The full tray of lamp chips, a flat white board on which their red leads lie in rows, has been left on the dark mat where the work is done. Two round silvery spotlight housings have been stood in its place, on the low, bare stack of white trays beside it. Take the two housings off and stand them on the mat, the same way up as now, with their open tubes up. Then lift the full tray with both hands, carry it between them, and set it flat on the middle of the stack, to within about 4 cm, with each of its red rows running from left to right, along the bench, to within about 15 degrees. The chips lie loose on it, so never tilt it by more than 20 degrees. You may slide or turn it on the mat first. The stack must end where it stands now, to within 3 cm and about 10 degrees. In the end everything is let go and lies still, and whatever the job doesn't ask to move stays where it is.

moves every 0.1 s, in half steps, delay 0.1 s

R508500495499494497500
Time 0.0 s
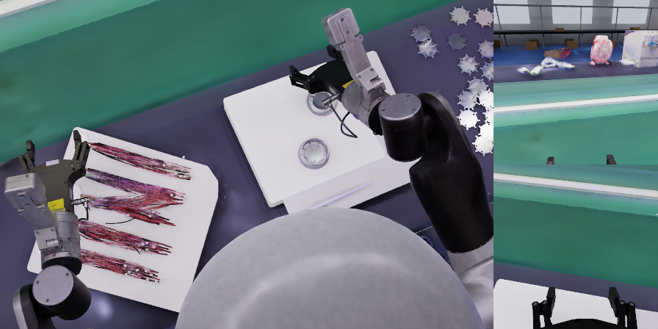C576 R528735358459561568586501551070e599721253 L422728320479525594597499522069e460721183

R515500488495488496500
R533500480493478491500
R542500473491470488500e606434530
R553502472493470485500e614414532
R553502472493470485500
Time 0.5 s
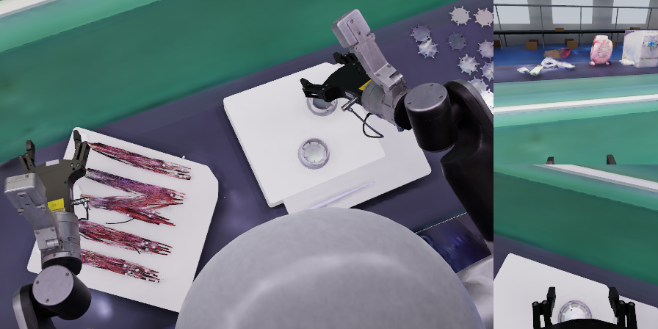C576 R533734352450567555575501566070e613713257 L422728320479525594597499522069e460721183

R547504475492472487500
R541504481492476487500
R534504482493482489500e554420522
R522502493498490493500e535442515
R522506493498492493500
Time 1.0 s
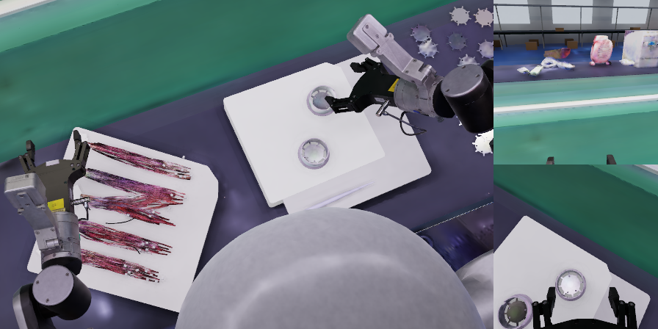C576 R542734346446574540559500581070e631693263 L422728320479525594597499522069e460721183

R517502489495490496500
R518502492498490495500
R515502493498492495500
R513504492498492495500e517458511
R515502495498492495500e517456512
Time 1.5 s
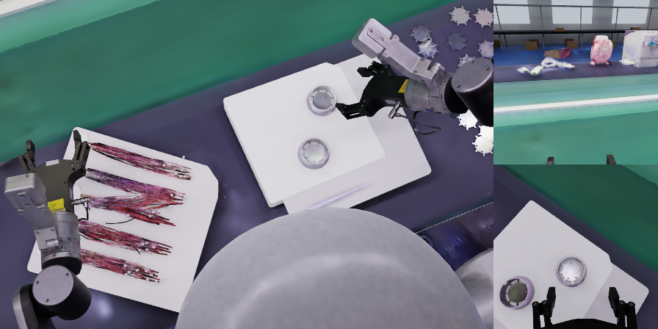C576 R545734343446577533552500586070e635685264 L422728320479525594597499522069e460721183

R517504493498492495500
R508502496
R504502499
hold
hold
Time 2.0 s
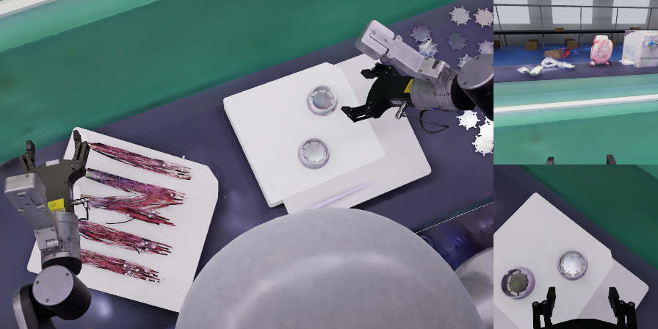C576 R547735343446579530548500588070e637680266 L422728320479525594597499522069e460721183

R490510498
R478520496
R462536499
R455546507
R465534509
R469530514
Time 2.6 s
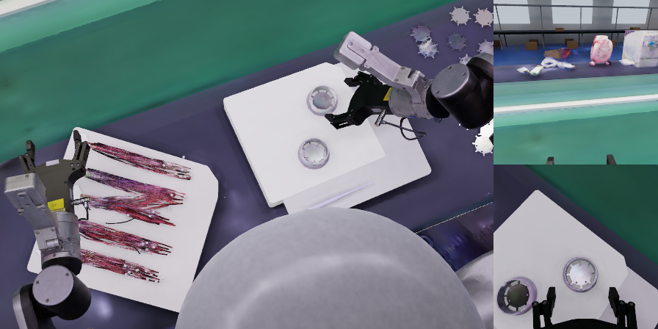C576 R540743342446579529548500588070e634683270 L422728320479525594597499522069e460721183

R467538520
R471530515
R479516512
R491508507500502500461
R496502505500502500461
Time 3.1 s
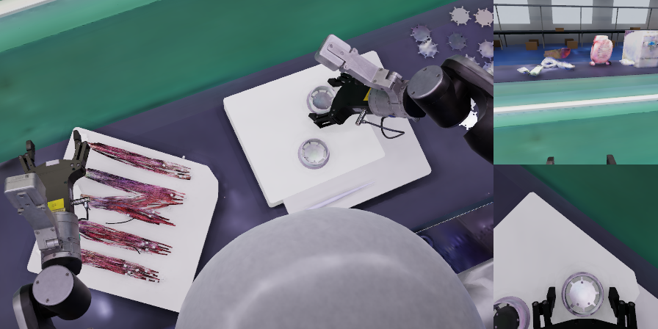C576 R535750345446579529548500588064e630690274 L422728320479525594597499522069e460721183

R497500501500500500473e502494505
R500500500500500500482e503492503
R502500501500500500482
R499500502500500500482
R499486502
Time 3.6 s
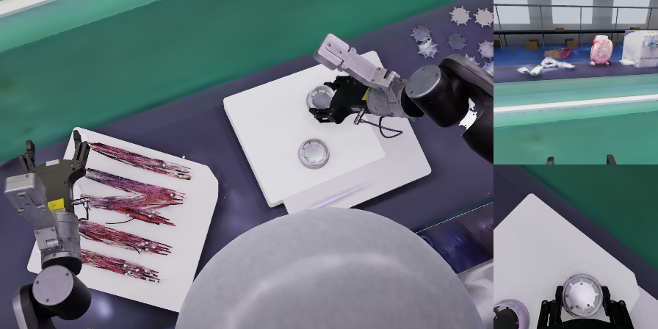C576 R534750345446579530548500588050e630690275 L422728320479525594597499522069e460721183

R500472500
R499446502
R500430500
R499452502
R499482504
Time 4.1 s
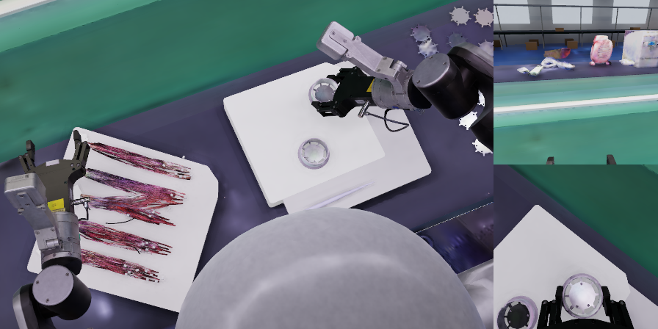C576 R534741345446579529548500587050e631687275 L422728320479525594597499522069e460721183

hold
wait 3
R522500499
R546500502
R567504503
R576508502
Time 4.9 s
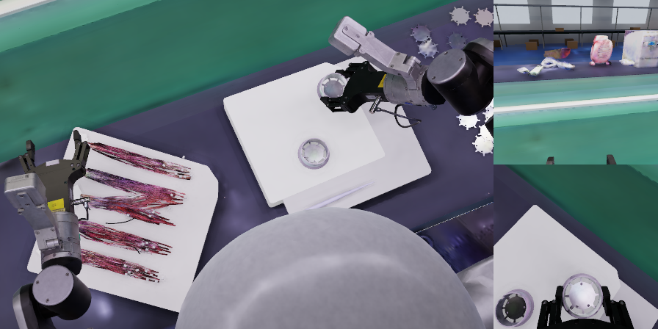C576 R540738346445578530548500588050e634682273 L422728320479525594597499522069e460721183

R580512501
R556512499
R553510500
R563504502
R577506504
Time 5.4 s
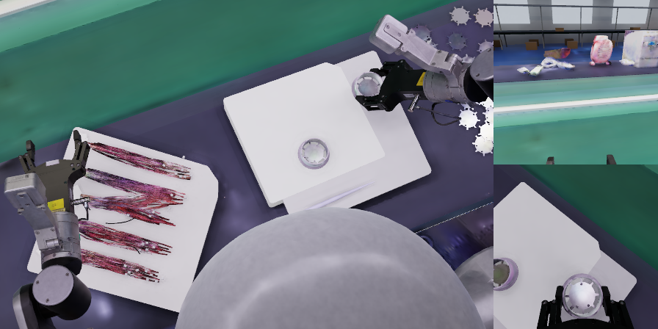C576 R555738347446579529547500588050e639675266 L422728320479525594597499522069e460721183

R552508502
R552510504
R564508506
R570510506
R569522504
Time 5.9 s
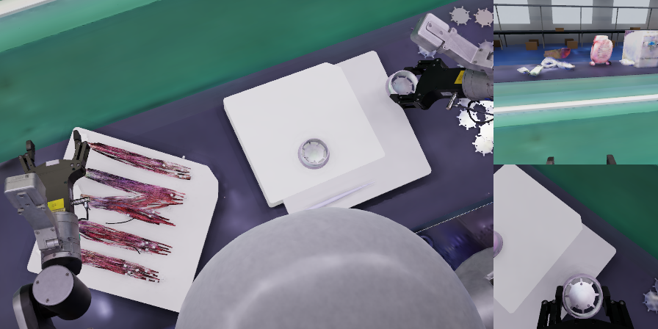C576 R570740348446579529547500588050e640676258 L422728320479525594597499522069e460721183

R569532504
R546526502
R533538501
R533556501
R525540501
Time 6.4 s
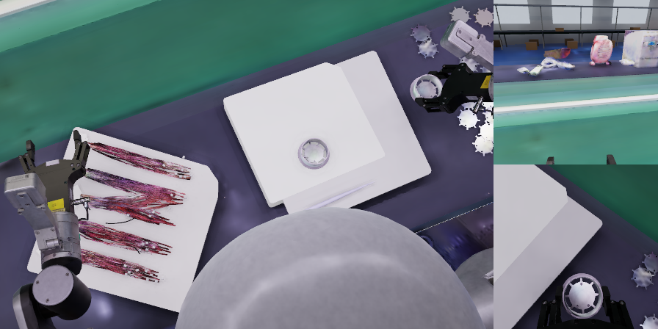C576 R583748349446579529548500588050e640676255 L422728320479525594597499522069e460721183

R512542502
R507558505
R506552500
R501532503
R499514504502500501520
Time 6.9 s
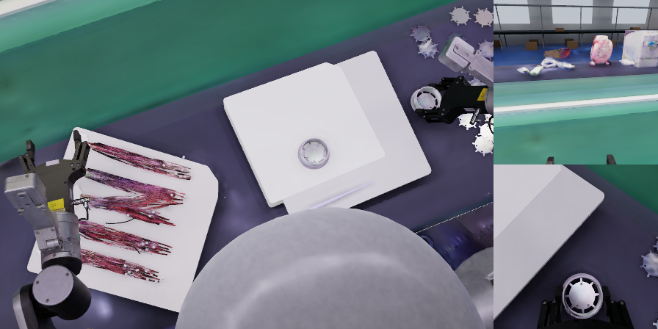C576 R586760349446579529548500588050e639677258 L422728320479525594597499522069e460721183

R501504504502500501520
R501500503500500500516
hold
hold
hold
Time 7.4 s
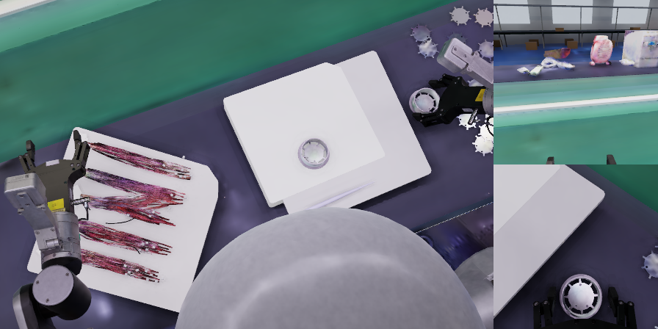C576 R585761349446579529548500588068e639678258 L422728320479525594597499522069e460721183

hold
R502490501
R502478501
R503454497
R504436495
R506428494
R506426494
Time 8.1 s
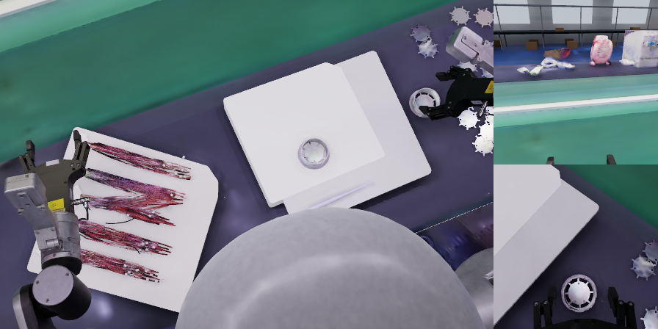C576 R586750349446579529548500588068e640676256 L422728320479525594597499522069e460721183

R505458498
R503488499
R501502496
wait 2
R482498485500494500500
R461494473500488500500
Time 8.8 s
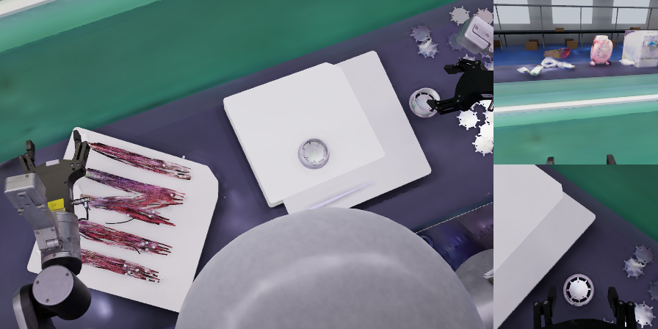C576 R586743348446579529547500588068e640675253 L422728320479525594597499522069e460721183

R446492466500482500500
R441492462500480500500
R438492461500480500500
R459494472500486500500
R461494473500486500500
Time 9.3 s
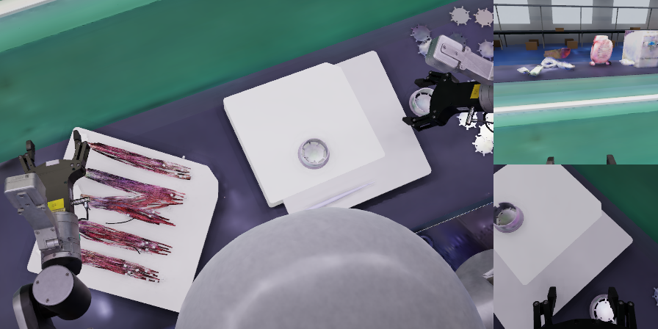C576 R573740340442579521534500594068e640675254 L422728320479525594597499522069e460721183

R446494466500482500500
R438492461500478500500
R460494475501486498500
R459492477501486498500
R446492468500482500500
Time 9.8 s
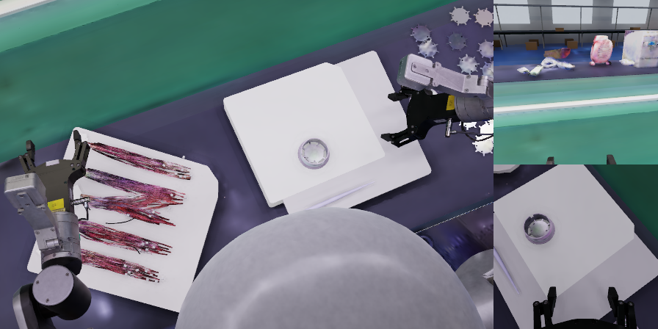C576 R561739332440579512520500598068e641673256 L422728320479525594597499522069e460721183

R440490466500480500500
R458492476500486500500
R464492481502488501500
R467494480500490500500
R468494482500490500500
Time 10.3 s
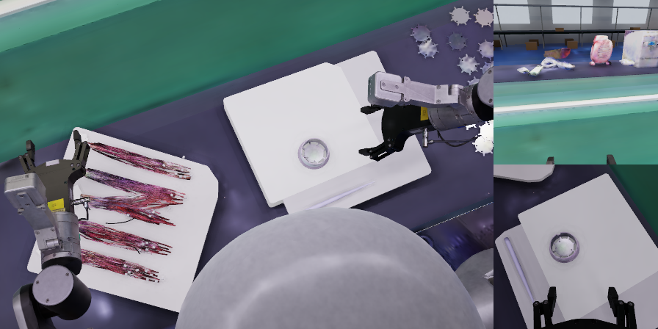C576 R550737325439579504507500600068e641671262 L422728320479525594597499522069e460721183

R475496487502490501500
R479496488502492501500
R482496491
R486496493500496500500
R486496493500494500500
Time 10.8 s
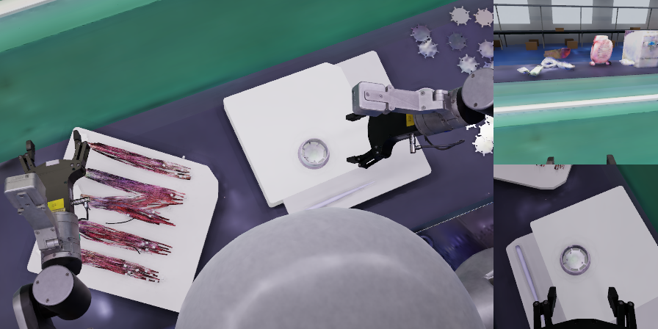C576 R544736322438579501501500600068e640669266 L422728320479525594597499522069e460721183

R486496493
R486496493500496500500
R491498495
hold
hold
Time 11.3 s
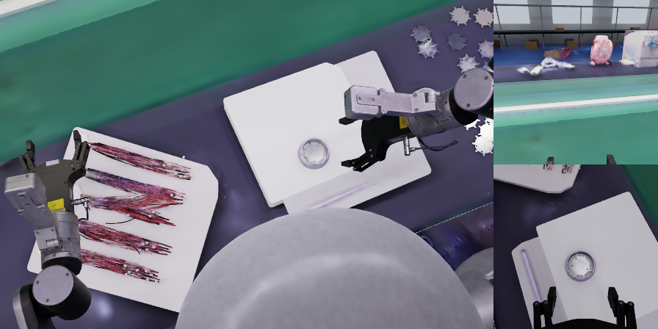C576 R542736320438579499498500600068e640666269 L422728320479525594597499522069e460721183

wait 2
R489510500
R481522500
R469538497
R461552497
R480538497501496496500
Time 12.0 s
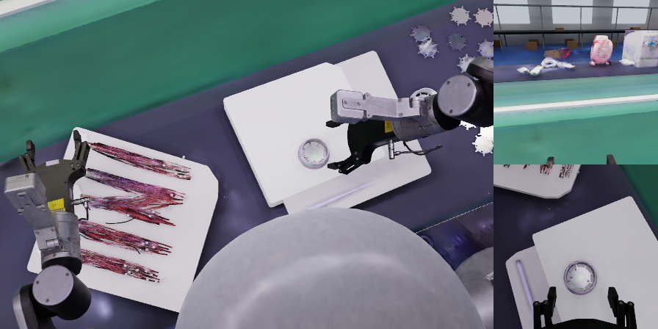C576 R535741320436577500500500600068e637659278 L422728320479525594597499522069e460721183

R492540493501494492500
R476542496
R482538491
R491526490
R496512499498500499462
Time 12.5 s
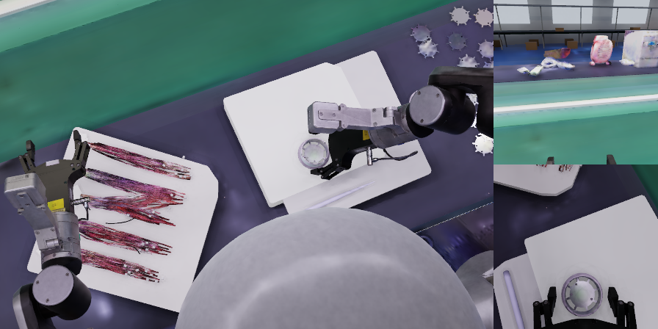C576 R530749319438579499498499600068e626645296 L422728320479525594597499522069e460721183

R497504501498500499462
R499500502500500500474e503508497
R500500500500500500482e506508494
R500502500499500502482
R500500500500500500482
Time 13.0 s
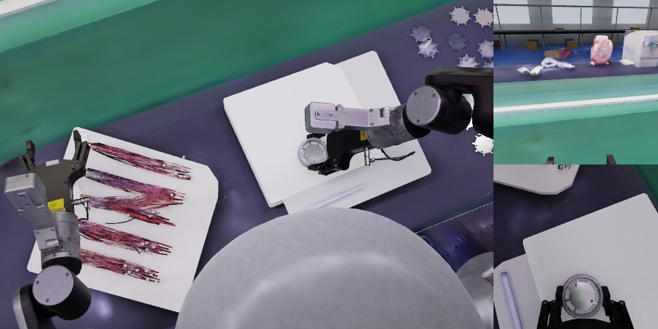C576 R530750319439579499498500600050e626645296 L422728320479525594597499522069e460721183

R502486501
R500472500
R497446501
R497428503
R493450508
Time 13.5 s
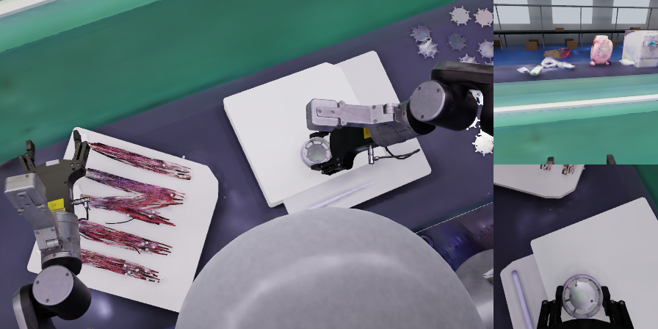C576 R531744318440580498498501600050e629646292 L422728320479525594597499522069e460721183

R495480509
hold
hold
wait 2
R521500495
R541500493500504500490
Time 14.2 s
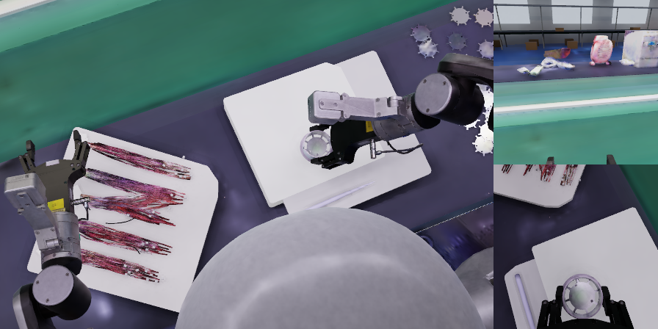C576 R531740319439580498497500600050e633650286 L422728320479525594597499522069e460721183

R551494495501510504490
R553490494499512508490
R559492496499514508490
R570500489499510502490
R573502486497510501490
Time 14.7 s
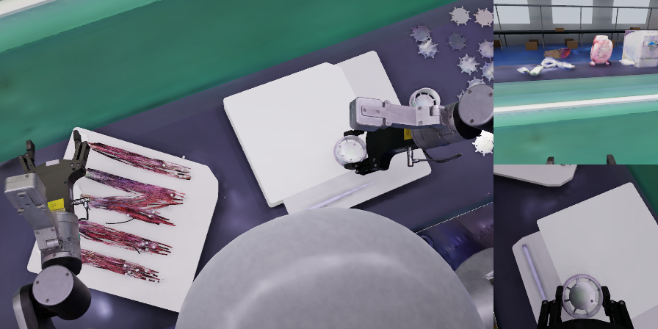C576 R546739317439579502503499600050e640674259 L422728320479525594597499522069e460721183

R572502488498510499490
R574504489500510500490
R574504489500510500490
R576504489498512499490
R576502489500510500490
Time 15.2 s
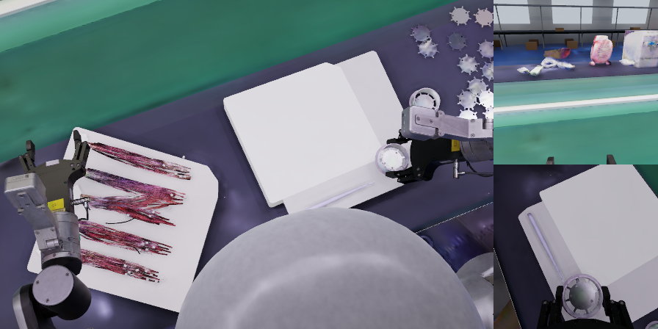C576 R564739314438579506509500600050e639675239 L422728320479525594597499522069e460721183

R576502489500510500490
R576504489498510499490e498470459
R576508489499510497490e498468465
R577512487499508497490
R564510489500508500490
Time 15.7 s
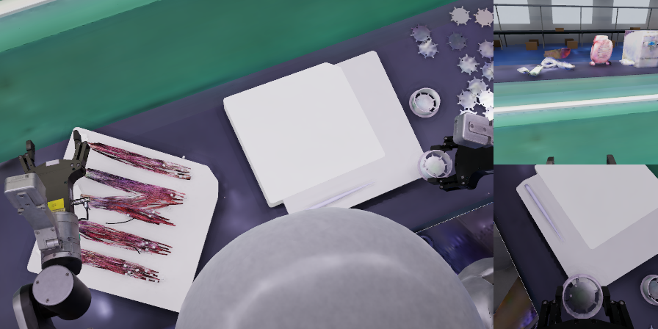C576 R582740311439579510516500599050e638672228 L422728320479525594597499522069e460721183

R558522491500508500490
R561536490498506499490
R539526493e501488496
R525536494498504499490e503492503
R527554495
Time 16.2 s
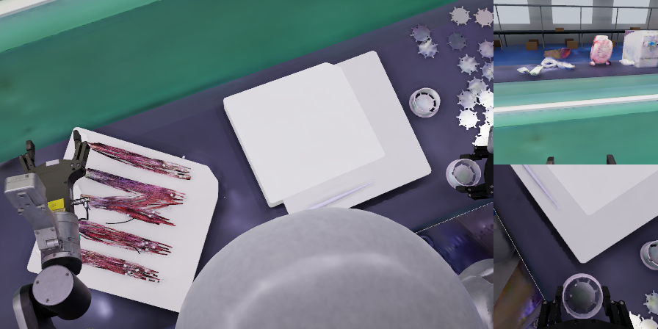C576 R595746309440579513521500598050e637671225 L422728320479525594597499522069e460721183

R521566495500502500490
R508566501
R502548501
R501530503
R501514504501500498520
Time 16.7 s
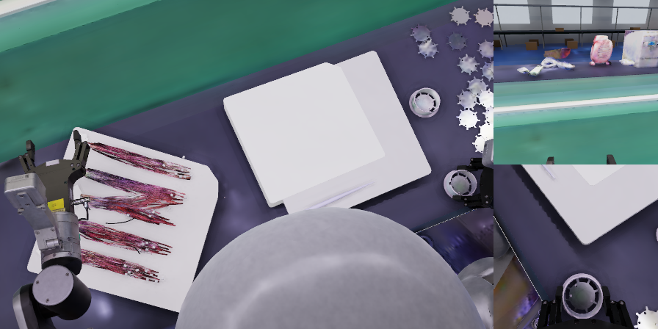C576 R598760308440579513522500597050e637673227 L422728320479525594597499522069e460721183

R501504503501500498520
R501500503500500500516
hold
hold
hold
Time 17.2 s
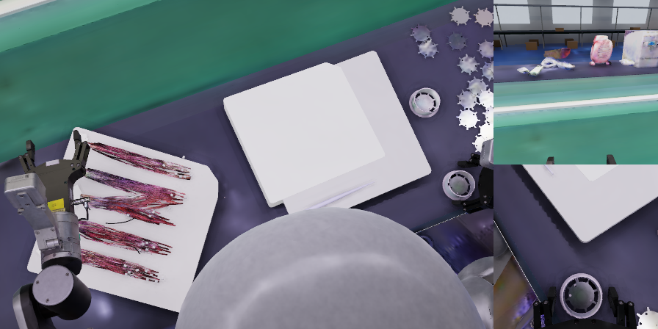C576 R598761308440579514522500597068e637673228 L422728320479525594597499522069e460721183

hold
R500488500
R502478501
R504454499
R508436496
R510426497
R510426497
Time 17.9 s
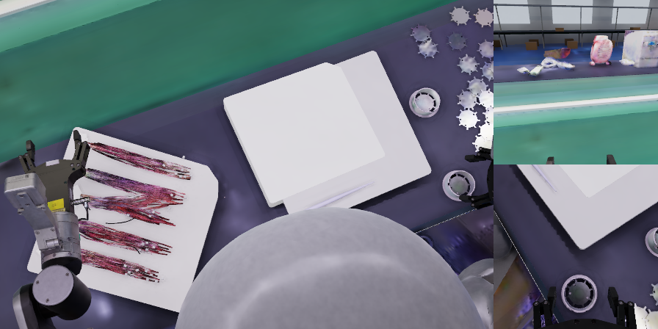C576 R599750308440579513522500598068e637671225 L422728320479525594597499522069e460721183

R507456498
R505488498
R501500496
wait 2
R479498499494506500500 L499502497497502497500
R460498500489510502500 L496506494493506495500
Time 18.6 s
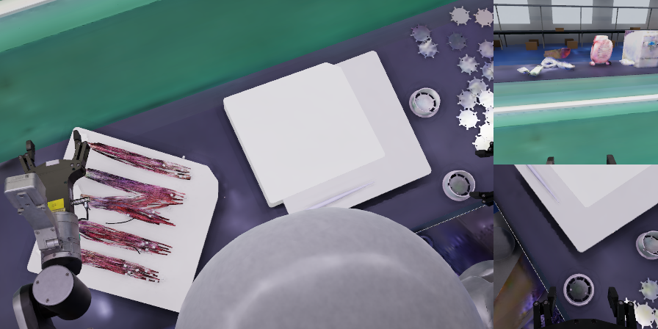C576 R599743308440579513523501597068e637669223 L422728320479526594598498522069e459721183

R440498502484510503493 L491504490492508493500
R428500504482512504493 L490504488490510492500
R424498504482512504495 L490506488490510492500
R426498505482512504494 L487506489488510491492
R426496505482512504495 L488506487488510491492
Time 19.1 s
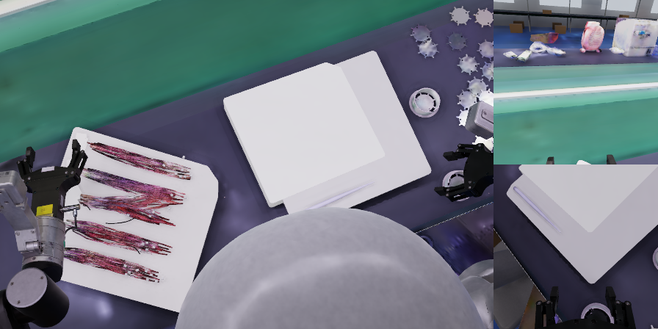C576 R583743308439579508536518592061e638670228 L421731317490536593599492514068e454720183

R426496505483512505500 L485506488490510492495
R426496505483510505494 L488508487488510491495
R426496505482512504494 L486508486488510491500
R425496507482512504500 L487506489488510491500
R425494507483512505494 L486508486488510491500
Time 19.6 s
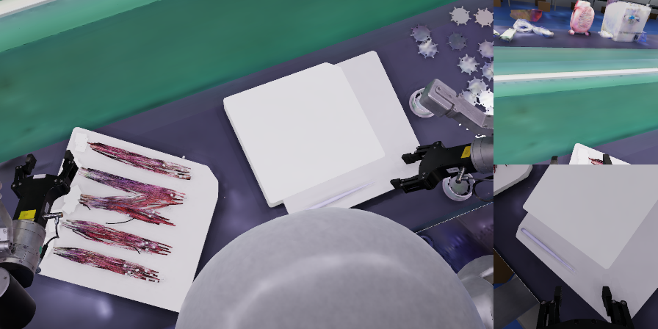C576 R565742309437578502547536581053e639675238 L419733314503546589598483505059e445718183

R425494507483512505495 L487506489488512491500
R425494507483510505500 L486510486488510491500
R426494510483510505494 L485506488488510491493
R424492511483512505494 L488508487486510491493
R425492513485514505500e480538550 L485506488488510491495
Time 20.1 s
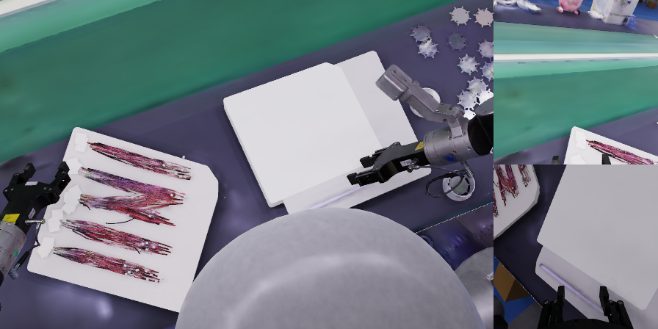C576 R547742309435576495555551566045e636687249 L417736310517555582597474498055e435714185

R425492509485514507494e489516555 L488508487489510490495e447470500
R432500501482514502495 L486510486487512489500e442464501
R436500500482512502500 L486512486488512493500
R431496496483512507500e492500552 L488508487488510491500
R430500494482516504500e502478560 L491512484484512490500
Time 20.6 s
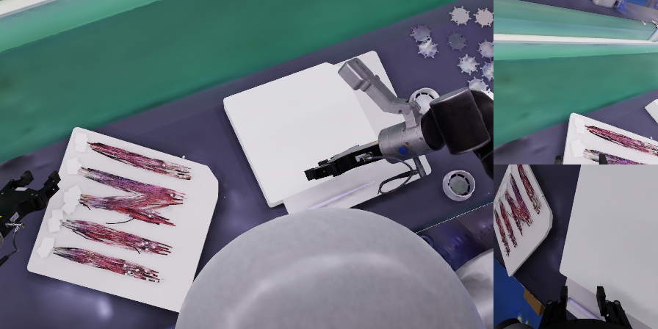C576 R528741309430571491560564548039e630696260 L415739306531561573593464491049e423707186

R449508488484512498500 L490510488488510491500
R447504483482512502494 L487508489488510491493e452456508
R438504478480516503494e479520524 L488510485487512489493e447448513
R446504478483512505500e481520519 L484508486488510493495
R449506471483512505500 L488510487488510493495
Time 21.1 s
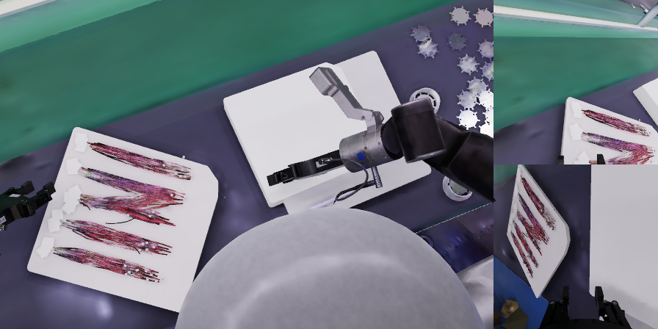C576 R513743305427568489563573527034e627697268 L413741303544565562588454486043e412698189

R443508464479516505500 L490510486487512489500
R448504462482512504500 L487508489488510491500
R453506460482512504500 L484508490488510493495e469462527
R450508455479514505500 L488508487488512491500e468460529
R454510451479512505500 L485506488490510492500
